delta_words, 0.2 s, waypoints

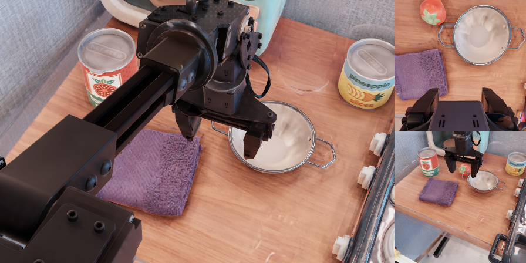R 25 491 327, 3 100 4, 93 -2 -36, 52. Camera 599, 0 83 56, 100 0 0

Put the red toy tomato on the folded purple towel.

R right 1 down 13 away 53 tipnear 2 ccw 12 tipleft 1
